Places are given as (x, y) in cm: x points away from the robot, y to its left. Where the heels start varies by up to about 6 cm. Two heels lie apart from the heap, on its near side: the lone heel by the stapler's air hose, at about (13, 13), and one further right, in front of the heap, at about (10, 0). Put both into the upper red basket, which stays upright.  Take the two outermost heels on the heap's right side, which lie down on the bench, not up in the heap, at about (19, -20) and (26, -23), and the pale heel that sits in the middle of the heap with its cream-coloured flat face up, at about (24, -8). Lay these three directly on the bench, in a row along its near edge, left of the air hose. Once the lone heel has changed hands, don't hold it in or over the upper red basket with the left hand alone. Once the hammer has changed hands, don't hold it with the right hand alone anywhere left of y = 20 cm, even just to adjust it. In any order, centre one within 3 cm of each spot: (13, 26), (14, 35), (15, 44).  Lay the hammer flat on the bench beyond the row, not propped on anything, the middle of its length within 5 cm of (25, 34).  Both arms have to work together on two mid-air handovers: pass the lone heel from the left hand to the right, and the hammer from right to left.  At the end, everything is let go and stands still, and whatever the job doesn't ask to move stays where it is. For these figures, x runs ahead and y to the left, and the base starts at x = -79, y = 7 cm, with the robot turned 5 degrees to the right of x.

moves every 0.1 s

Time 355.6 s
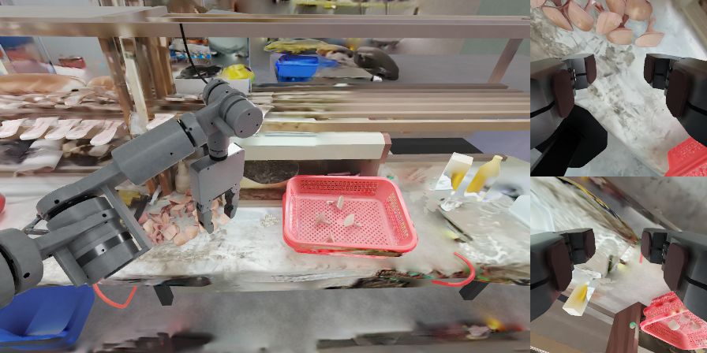C536 R694620342502593537416521450073e687588261 L463653396488598512570500572077e423573326 E500537

hold
hold
hold
hold
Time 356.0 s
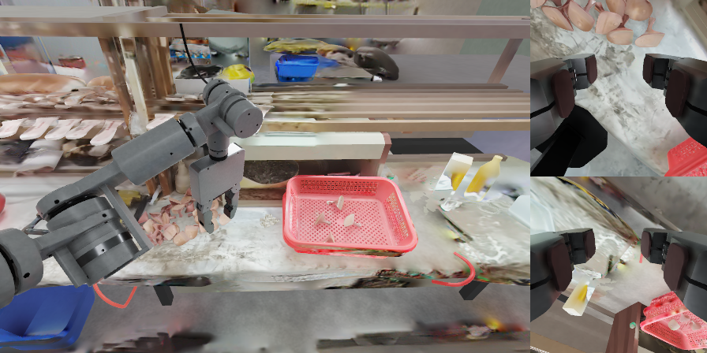C536 R694620342502593537416521450073e687588261 L463653396488598512570500572077e423573326 E500537

hold
hold
hold
hold
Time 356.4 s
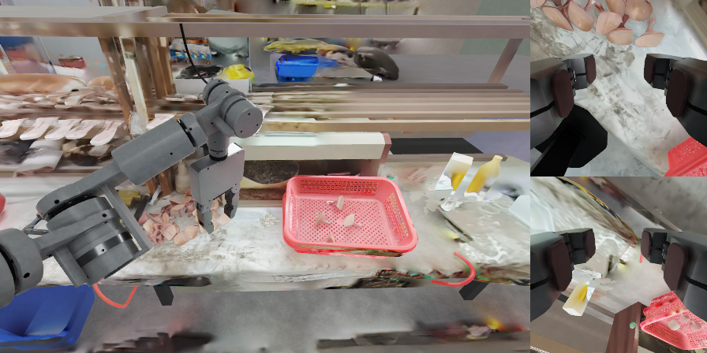C536 R694620342502593537416521450073e687588261 L463653396488598512570500572078e423573326 E500537

hold
hold
hold
hold
